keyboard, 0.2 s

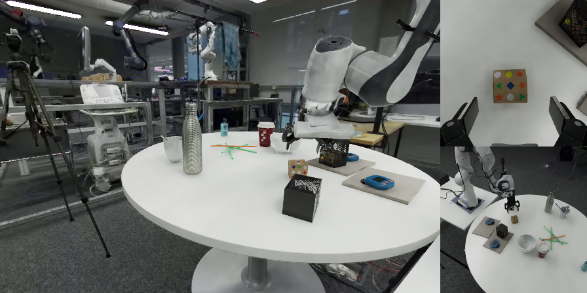R 275 198 678, 8 87 48, 98 1 -18, 87. Camera 300, 0 26 97, 100 -1 0

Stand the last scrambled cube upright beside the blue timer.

> a2 f3 w1 i1
